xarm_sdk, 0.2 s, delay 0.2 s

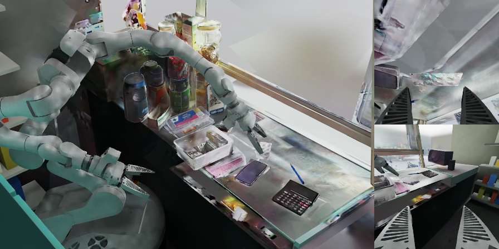R 337 -262 99, 93 1 -37, 1 -100 1, 119. L 797 127 42, 61 -10 -79, 17 99 1, 119. Camera 609 -1489 1236, -8 82 -56, 99 10 0
right.set_servo_cartesian([336.8, -262.0, 99.0, 179.0, -68.1, 1.4])
right.set_gripper_position(840)
left.set_servo_cartesian([797.0, 127.0, 41.7, 179.5, 37.9, 170.2])
left.set_gripper_position(841)

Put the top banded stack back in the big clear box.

left.set_servo_cartesian([797.3, 126.3, 55.6, 180.0, 37.9, 170.8])
left.set_gripper_position(850)
